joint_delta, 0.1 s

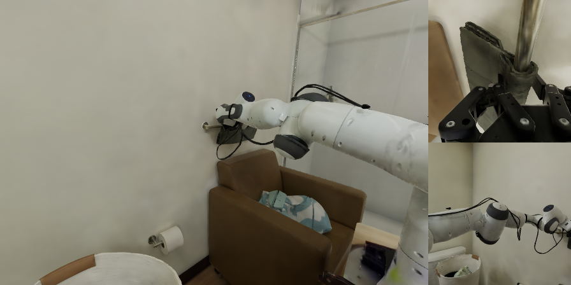R joints -5 77 -56 -40 71 156 59, 876 -443 276, 72 -43 -54, 57 -6 82, 47. Camera 131 530 458, 64 -73 -24, -75 -66 1

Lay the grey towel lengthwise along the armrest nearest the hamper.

hold
